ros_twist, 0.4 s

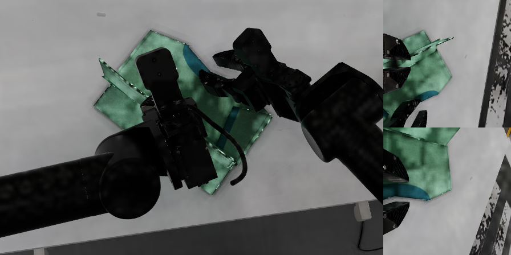R 547 -105 51, 56 49 -67, 62 -78 -5, 32. L 453 8 187, 56 12 -82, 21 -98 1, 11. Camera 139 8 1161, 26 -4 -96, -17 -99 0

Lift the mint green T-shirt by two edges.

right_twist: {linear: {x: 0.005, y: -0.001, z: -0.025}, angular: {x: 0.00, y: 0.00, z: 0.00}}
right_gripper: {position: 0.032}
left_twist: {linear: {x: 0.000, y: 0.000, z: 0.000}, angular: {x: 0.00, y: 0.00, z: 0.00}}
left_gripper: {position: 0.000}
